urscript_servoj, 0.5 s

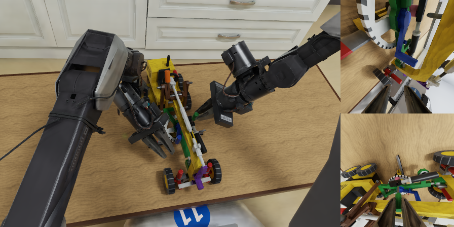R joints 37 115 -61 -8 8 129, 327 -35 427, 18 53 -83, -98 12 -14, 11. L joints -25 147 -114 73 -43 13, 253 63 391, -69 -53 -49, -8 -62 78, 26. Camera -39 181 992, 54 -20 -81, -19 -97 12
servoj([0.6497, 2.0092, -1.0615, -0.1474, 0.1358, 2.2445]) # right
rq_move(225) # right
servoj([-0.4305, 2.5621, -1.9981, 1.2694, -0.7576, 0.2319]) # left
rq_move(186) # left

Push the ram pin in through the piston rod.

servoj([0.6228, 2.0208, -1.0478, -0.1794, 0.1876, 2.2331]) # right
rq_move(255) # right
